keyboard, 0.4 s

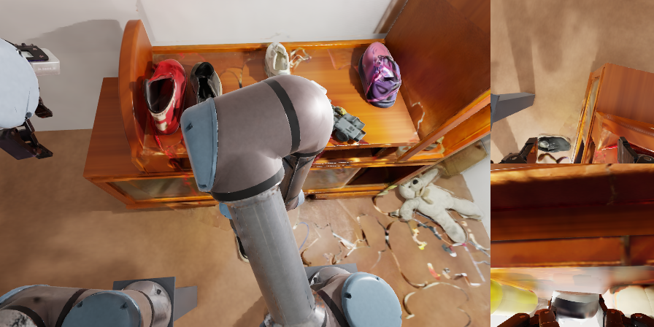R -6 730 435, 2 42 91, -100 0 3, 43. L -372 429 250, -4 100 -1, -28 0 96, 87. Camera 1420, 2 91 41, 100 -2 0

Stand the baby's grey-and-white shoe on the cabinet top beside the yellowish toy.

R> d1 f2 w4 i1 e1 x39
